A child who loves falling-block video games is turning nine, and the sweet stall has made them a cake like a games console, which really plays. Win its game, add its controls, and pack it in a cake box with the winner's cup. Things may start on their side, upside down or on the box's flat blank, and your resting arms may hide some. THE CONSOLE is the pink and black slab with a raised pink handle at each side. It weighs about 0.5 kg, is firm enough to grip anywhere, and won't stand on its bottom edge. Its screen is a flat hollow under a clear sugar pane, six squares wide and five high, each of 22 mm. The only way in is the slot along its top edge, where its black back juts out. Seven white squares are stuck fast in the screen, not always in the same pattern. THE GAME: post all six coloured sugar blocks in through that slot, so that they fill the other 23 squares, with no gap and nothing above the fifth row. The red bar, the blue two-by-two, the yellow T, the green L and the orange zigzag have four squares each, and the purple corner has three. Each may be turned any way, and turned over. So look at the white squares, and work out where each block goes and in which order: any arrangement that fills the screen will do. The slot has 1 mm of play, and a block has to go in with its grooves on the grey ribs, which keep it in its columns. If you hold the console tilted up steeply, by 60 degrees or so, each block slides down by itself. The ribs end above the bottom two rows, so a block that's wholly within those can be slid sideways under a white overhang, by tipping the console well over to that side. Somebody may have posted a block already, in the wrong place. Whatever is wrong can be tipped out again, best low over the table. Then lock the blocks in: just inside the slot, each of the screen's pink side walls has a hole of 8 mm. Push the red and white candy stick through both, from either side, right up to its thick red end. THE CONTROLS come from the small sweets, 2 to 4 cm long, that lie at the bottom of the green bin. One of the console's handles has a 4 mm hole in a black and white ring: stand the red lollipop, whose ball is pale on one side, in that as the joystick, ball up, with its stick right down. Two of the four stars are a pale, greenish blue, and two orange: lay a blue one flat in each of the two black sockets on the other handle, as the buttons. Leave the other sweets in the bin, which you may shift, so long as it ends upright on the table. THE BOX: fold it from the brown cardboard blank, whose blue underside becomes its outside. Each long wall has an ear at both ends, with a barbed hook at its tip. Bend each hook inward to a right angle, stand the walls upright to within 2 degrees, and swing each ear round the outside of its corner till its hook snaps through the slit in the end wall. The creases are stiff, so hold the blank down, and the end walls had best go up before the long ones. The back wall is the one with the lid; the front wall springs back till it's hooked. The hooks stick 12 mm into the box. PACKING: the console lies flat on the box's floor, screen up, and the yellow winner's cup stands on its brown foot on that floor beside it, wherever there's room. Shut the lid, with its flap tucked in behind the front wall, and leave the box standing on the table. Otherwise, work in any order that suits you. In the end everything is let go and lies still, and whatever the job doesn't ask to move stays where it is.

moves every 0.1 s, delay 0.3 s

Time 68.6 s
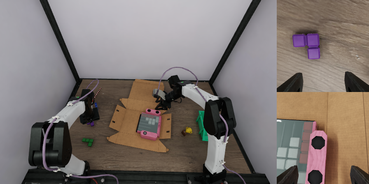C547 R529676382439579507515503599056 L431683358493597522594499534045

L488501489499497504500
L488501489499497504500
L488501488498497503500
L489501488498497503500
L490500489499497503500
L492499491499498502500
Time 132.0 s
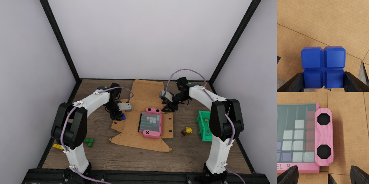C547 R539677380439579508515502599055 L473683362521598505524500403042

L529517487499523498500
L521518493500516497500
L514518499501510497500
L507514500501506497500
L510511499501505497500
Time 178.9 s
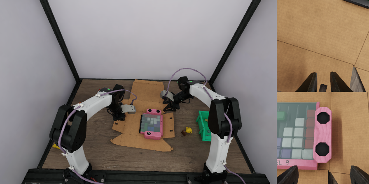C547 R541677380438578503509502600055 L476681359524597506523501403014

L462497504499480501506
L461497506499479501505
L469498503500483500500
L463497506500480500505
L462496508500479500505
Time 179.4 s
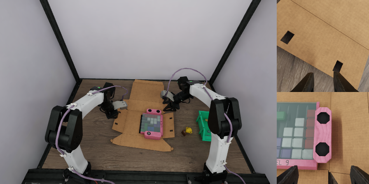C547 R541677380438578503509502600055 L464681363521597510545500411022

L469497505500483501500
L464496508501480501505
L463495511501479501505
L470495510501483500500
L463494514501480501506
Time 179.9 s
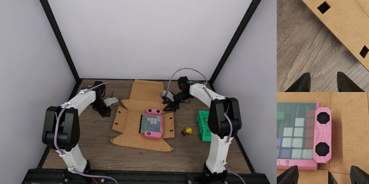C547 R541677380438578503509502600055 L452681367518597514565499424029

L462497515501478501505
L470499511500483501500
L464500511500480501505
L461498513500478501505
L469498511500482501500
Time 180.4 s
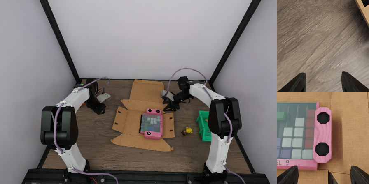C547 R541677380438578503509502600055 L441679372514597519580500440038

L463498512500480501506
L462498512500478501505
L468498509500482500500
L463498510499479500505
L461499510499478500505
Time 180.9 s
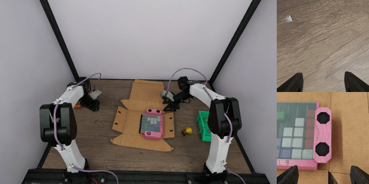C547 R541677380438578503509502600055 L430679377509597522591500460046

L469498508499482501500
L464499507498480501505
L462499506498478501505
L468499505498482500500
L463500505497479500506
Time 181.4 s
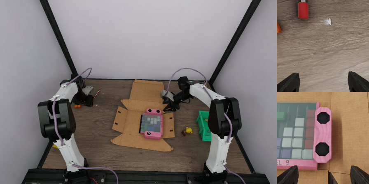C547 R541677380438578503509502600055 L418679384504597525598501482053

L462500503497478500506
L469499502497481500500
L469501501497481500505
L472502498496483500505
L472502500497483500500
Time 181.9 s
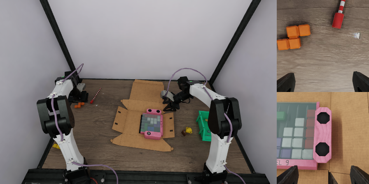C547 R541677380438578503509502600055 L407678390498597526600500505062

L474502498497485500500
L480506494496488500500
L486508493496492500500
L490511492497494500500
L491511492497496500500
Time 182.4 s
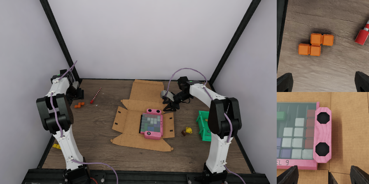C547 R541677380438578503509502600055 L398678393494597525597500523067

L491512493498496501500
L490514493498496501500
L490516493498496501500
L491515492497497501500
L491513492497497501500
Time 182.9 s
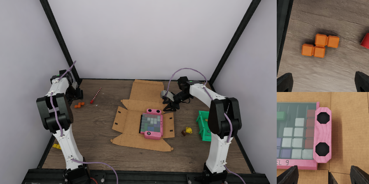C547 R541677380438578503509502600055 L396680394494597524596500527067

L492510492497497501500
L492509492497498500500
L493508492498498500500
L493508492498498500500
L493507492
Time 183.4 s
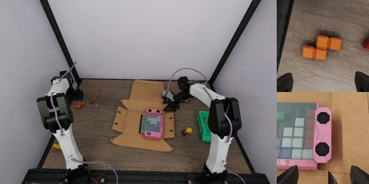C547 R541677380438578503509502600055 L396682394493597524596500528067

L494507492
L494507492
L494507492498498501500
L494507492498498500500
L494507492497498500500
L494507491497498500500
L494507491497498500500
L494506491497498500500
L494506491
L494506491
L494506491
L494506491
L495506492
L497506493
L500506494
L501505495
